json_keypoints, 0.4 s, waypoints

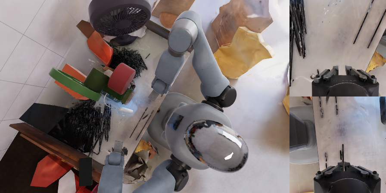R 244 -127 46, 0 0 -100, 100 -7 0, 3. L 248 330 44, -1 -1 -100, -92 -40 2, 19. Camera 272 3 1272, 2 -4 -100, -86 -51 0
{"right": {"points": [244.6, -127.2, 166.0, 232.8, -126.0, 46.1, 255.8, -127.7, 46.0]}, "left": {"points": [249.5, 331.6, 163.5, 230.1, 322.7, 43.9, 266.0, 338.2, 43.3]}}

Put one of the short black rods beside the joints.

{"right": {"points": [239.8, -49.7, 157.9, 229.3, -49.9, 37.9, 249.3, -49.9, 37.8]}, "left": {"points": [278.3, 411.5, 159.0, 261.0, 399.6, 39.1, 294.5, 421.6, 38.8]}}
